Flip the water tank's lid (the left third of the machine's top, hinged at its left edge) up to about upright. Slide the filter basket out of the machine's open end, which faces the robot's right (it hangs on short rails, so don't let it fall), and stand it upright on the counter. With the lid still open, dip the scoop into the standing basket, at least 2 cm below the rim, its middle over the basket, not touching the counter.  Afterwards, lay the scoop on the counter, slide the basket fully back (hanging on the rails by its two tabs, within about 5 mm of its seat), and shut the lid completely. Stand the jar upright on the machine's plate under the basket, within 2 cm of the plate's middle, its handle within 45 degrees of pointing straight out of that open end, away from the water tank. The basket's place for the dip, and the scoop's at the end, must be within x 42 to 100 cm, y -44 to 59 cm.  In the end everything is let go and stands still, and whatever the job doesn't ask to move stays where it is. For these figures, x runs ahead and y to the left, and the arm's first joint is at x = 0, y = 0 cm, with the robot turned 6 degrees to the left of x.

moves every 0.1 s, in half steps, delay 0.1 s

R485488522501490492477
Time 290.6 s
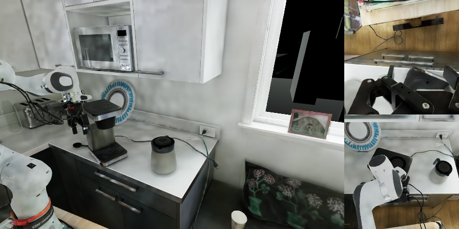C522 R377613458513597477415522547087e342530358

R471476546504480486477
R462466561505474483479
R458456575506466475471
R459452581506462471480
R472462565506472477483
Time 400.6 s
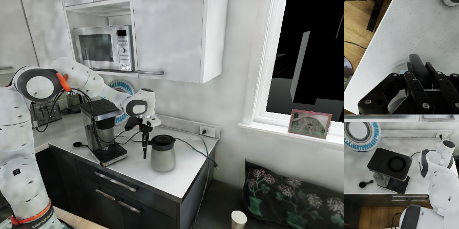C522 R457644474490600498493501600030e380531403

R479506464502474500490
R481508465502476500490
R481510465502476500490
R481512465502474500490
R481514465502476500490
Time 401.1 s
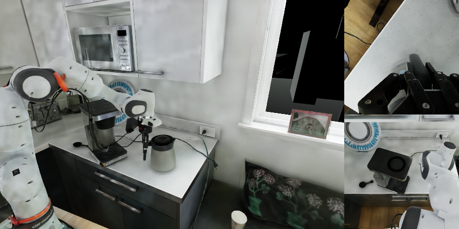C522 R457644471491600497480501598030e379530401

R482514469502480500490
R482514473502486500490
R481514477502490500490
R483514479502492500490
R483514479502494500490
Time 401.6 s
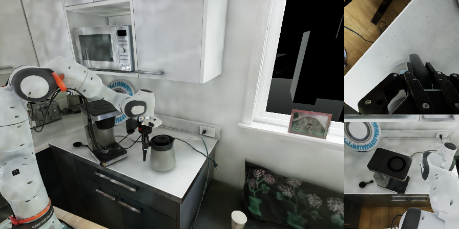C522 R457644469491600497474501597029e378530400

R483514481502494500490
R483514481
R484514485
R486514488
R487514490
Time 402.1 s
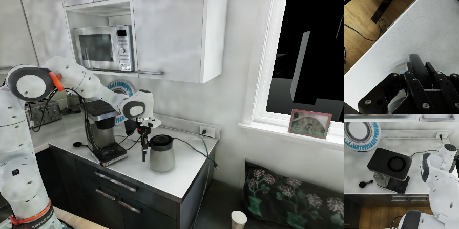C522 R456645468492600498471500596029e377529399

R489514492
R489512494
R489512494
R491512495
R491512495
R491512495
R491512495
R490512497
R492512497
R492512497
R492512497
R492512497
R492512497
R492512497
R492512497497502504519
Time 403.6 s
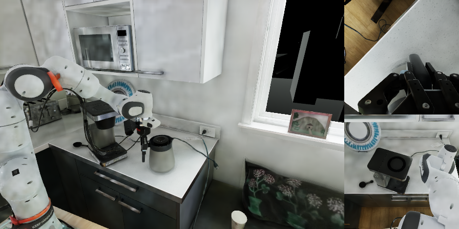C522 R455645467492600498471500596029e377529399

R492512497497502504519
R492512497497502504519
R498506502500502502513
R510490514
R513482518
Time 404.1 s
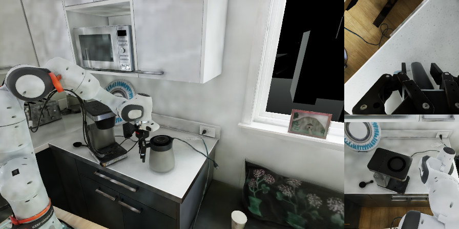C522 R453649465489599495471501596048e377529399

R515480519
R512484516
R506490511
R501496506
hold
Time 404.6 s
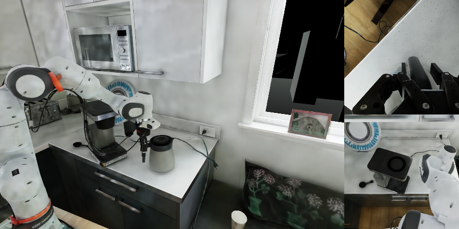C522 R455646467491600497472500596048e377529399

hold
R471498490
R446494482
R441494475507490497500
R444492469515482494500
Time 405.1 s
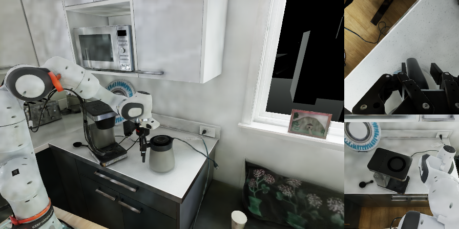C522 R452646467490599497472500596048e375528398

R465492466526470488500
R481496465533462485500
R492500460535458483493
R498502459535456481493
R500502462535456481493
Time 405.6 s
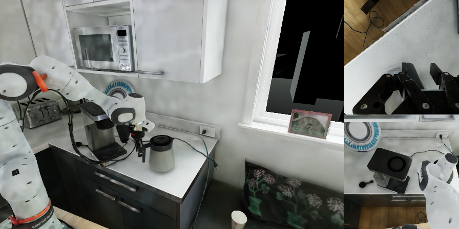C522 R450646464496599514454486588041e368526391

R497500465535456481500
R497498469536454479500
R496498473536454479500
R495498477536454479500
R497498477536454479500
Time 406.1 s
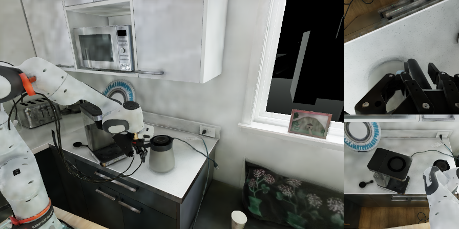C522 R452646460499593536432473568040e366525386

R498494484536454479494
R498490488536456477494
R497486493536456479493
R492484497536454479500
R490482500537454481500
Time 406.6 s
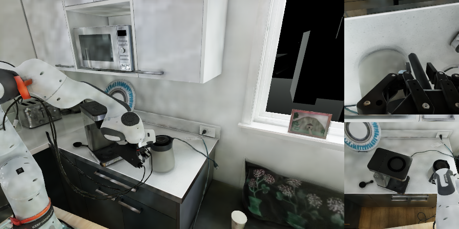C522 R455645458498584555415470543032e367525383

R493478505537452481500
R499478506537454481500
R505480507537454481500
R509486505537454481500
R514492504535454481500
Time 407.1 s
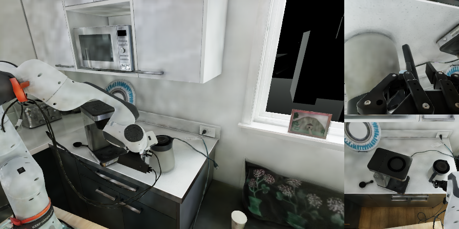C522 R454640459489569572405472512032e370526382

R518498501535454481500
R520502499536456479500
R523504495536456479500
R524506491533456481500
R519508493524468485500
